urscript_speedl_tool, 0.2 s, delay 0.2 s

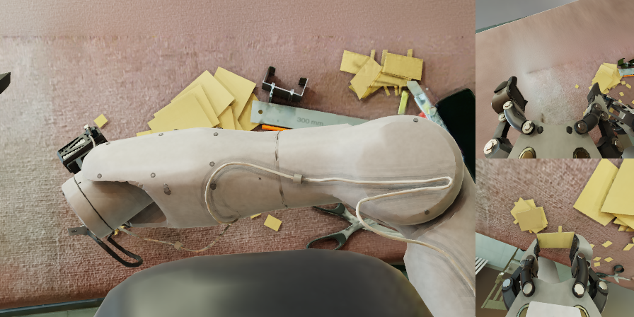R -152 879 110, -6 100 4, 79 2 62, 61. L -350 666 263, 19 55 81, 97 2 -24, 121. Camera 928, 0 98 21, 100 0 0

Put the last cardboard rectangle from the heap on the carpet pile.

speedl(in_tool([0.058, -0.093, 0.063, 0.01, 0.05, 0.02]), a=5) # right
rq_move(133) # right
speedl(in_tool([0.000, 0.000, 0.000, 0.00, 0.00, 0.00]), a=5) # left
rq_move(0) # left
